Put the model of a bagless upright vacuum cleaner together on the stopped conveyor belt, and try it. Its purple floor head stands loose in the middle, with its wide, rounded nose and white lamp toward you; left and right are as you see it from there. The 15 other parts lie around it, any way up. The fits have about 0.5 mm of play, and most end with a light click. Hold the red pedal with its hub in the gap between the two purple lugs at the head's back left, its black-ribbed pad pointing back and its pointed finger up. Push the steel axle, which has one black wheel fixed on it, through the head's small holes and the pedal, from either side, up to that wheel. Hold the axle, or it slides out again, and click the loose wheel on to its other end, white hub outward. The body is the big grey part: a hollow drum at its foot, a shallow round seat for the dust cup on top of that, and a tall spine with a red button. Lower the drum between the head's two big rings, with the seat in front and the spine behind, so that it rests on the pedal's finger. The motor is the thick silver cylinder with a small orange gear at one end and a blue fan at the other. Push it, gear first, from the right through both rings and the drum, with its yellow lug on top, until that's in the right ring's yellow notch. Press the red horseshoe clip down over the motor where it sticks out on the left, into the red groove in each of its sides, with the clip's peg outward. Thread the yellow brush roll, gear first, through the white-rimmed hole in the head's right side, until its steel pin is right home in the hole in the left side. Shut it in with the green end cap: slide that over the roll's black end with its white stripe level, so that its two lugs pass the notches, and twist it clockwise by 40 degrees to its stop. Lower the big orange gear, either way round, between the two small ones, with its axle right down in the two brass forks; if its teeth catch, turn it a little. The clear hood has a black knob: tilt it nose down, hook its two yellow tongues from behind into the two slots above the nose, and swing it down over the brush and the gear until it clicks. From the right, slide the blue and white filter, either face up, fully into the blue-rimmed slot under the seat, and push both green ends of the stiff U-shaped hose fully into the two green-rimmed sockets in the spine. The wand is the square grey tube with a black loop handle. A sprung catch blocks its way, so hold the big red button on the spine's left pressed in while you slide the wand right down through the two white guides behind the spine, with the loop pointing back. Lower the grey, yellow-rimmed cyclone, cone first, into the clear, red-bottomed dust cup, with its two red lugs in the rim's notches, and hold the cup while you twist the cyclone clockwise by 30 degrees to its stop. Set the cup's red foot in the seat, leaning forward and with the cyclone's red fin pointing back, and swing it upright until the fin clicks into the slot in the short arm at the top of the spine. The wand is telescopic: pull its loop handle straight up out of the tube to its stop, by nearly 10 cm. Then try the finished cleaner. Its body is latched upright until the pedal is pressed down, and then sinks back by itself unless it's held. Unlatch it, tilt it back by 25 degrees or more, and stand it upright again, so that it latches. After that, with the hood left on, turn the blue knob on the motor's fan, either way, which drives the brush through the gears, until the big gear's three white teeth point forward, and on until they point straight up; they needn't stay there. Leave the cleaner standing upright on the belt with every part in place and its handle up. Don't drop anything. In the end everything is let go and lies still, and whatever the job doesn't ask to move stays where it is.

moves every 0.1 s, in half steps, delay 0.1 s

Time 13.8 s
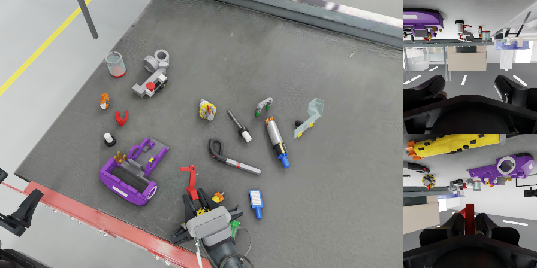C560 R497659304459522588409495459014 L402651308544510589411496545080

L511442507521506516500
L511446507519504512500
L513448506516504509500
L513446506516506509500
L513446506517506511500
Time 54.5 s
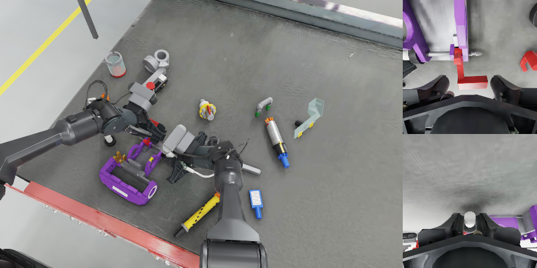C560 R480685340438570536449499414017 L465679361526587542415500553066

L487472488
L485472489
L488476490499498503500
L489482493
L492484495
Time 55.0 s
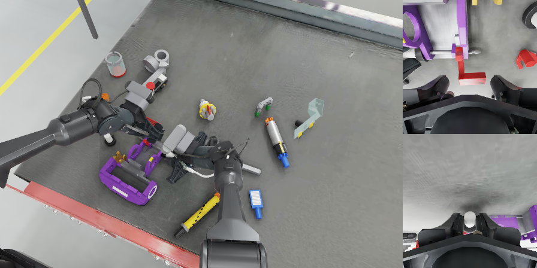C560 R480685340438570536449499414017 L464676360526587542415500553066

L493484498
L494484500
L494482500
L494484500
L494486502
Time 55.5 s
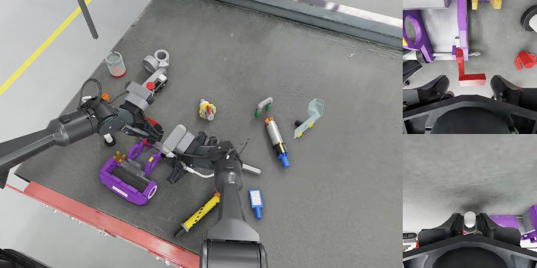C560 R480685340438570536449499414017 L463675359525587541415500552066

L497490503
L497494503
L499496503
hold
hold
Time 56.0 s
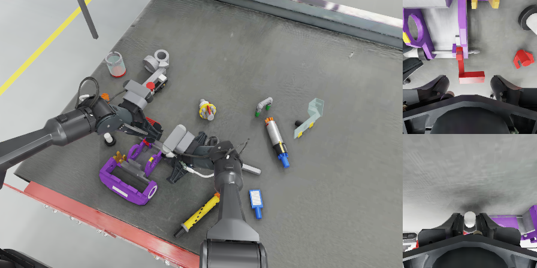C560 R480685340438570536449499414017 L463674359525587542415500552066

hold
hold
L485494510504498499477
L469488520510496498477
L453480529518496497487
L441476537522494496500
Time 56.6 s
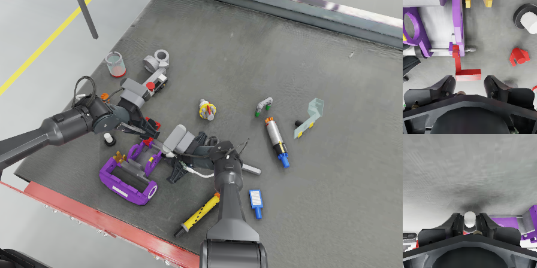C560 R480685340438570536449499414017 L459672361525585546414498551044

L434474540526494495500
L430472541528494494500
L453482529520498497500
L454484524522500496500
L446482522524502495500
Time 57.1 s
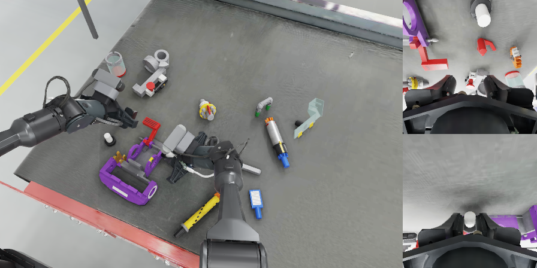C560 R480685340438570536449499414017 L446666368524577560411492546044

L448484520524502495500
L439482515528506494500
L434484506531510491500
L447488501527512492500
L455496483524520489500
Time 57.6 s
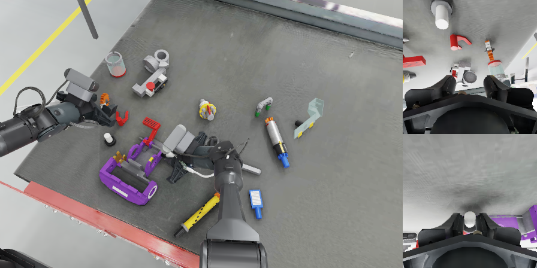C560 R480685340438570536449499414017 L432662370527565571412487546044

L455506466523526487500
L469520441515534484500
L484530429508536482500
L500538421497534482500
L508542420492532479500
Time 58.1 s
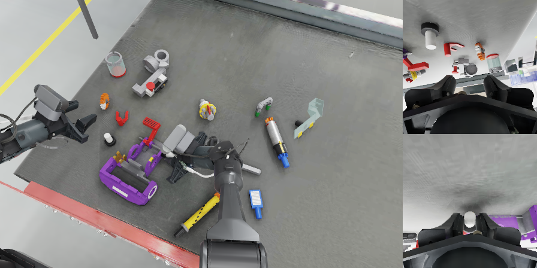C560 R480685340438570536449499414017 L422662361544552573420485559044

L512542425486528480500
L514542430484524480500
L511532455486514486500
L515536471486510486500
L517542483486506486500
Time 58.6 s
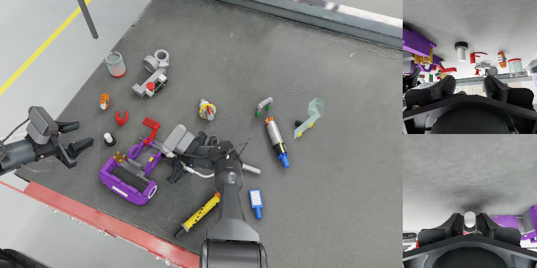C560 R480685340438570536449499414017 L423666347561550561432494573044

L519548493489504487500
L518554502490500491500
L514548510491496493500
L514542510491496493500
L513534506490496491500
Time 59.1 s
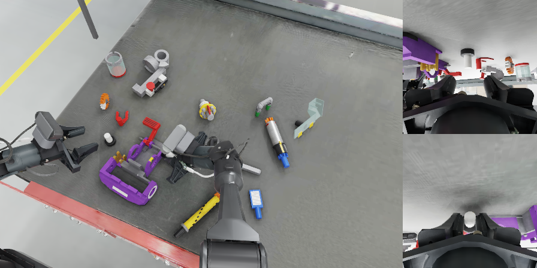C560 R480685340438570536449499414017 L425671347563550559434496575044

L510530505492496490500
L513530506492498490500
L515532505493498492500
L515534505493498492500
L513526506495498491500
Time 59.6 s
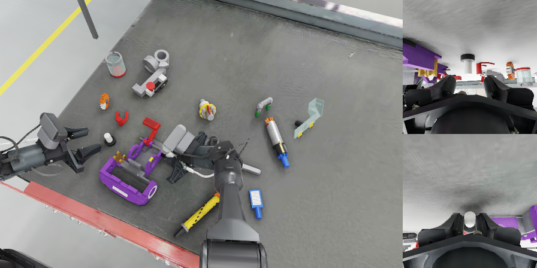C560 R480685340438570536449499414017 L426675348563551558434497575044

L510520505495496491500
L510516503495496491500
L509516501495498491500
L507518502493498492500
L507516502493498492500
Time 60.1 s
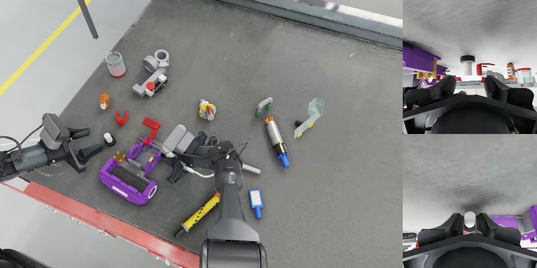C560 R480685340438570536449499414017 L427676348564551558434498575044

L504512500495498493500
L504506500
L502502499
L501502497
L501502497
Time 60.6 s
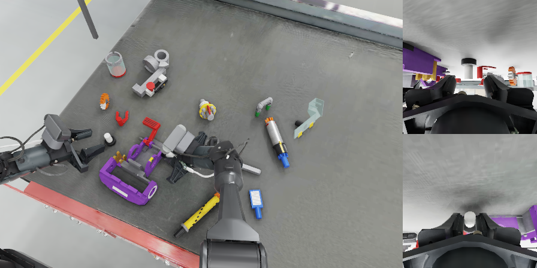C560 R480685340438570536449499414017 L428677349565550558433502574044

hold
L508508505
L516512509
L518512513
L515504518
L514500520
